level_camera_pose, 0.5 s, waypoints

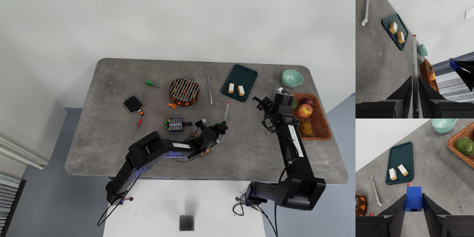R 420 767 509, 14 66 73, 82 34 -46, 24. L 238 848 452, 64 20 74, 45 -88 -15, 8. Camera 979, 2 87 49, 100 -2 0
R605692377514566573582534454024 L559712363564520574545412485008

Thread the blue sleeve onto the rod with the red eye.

R594693386508557582575550458000 L553705359566513574528404491000
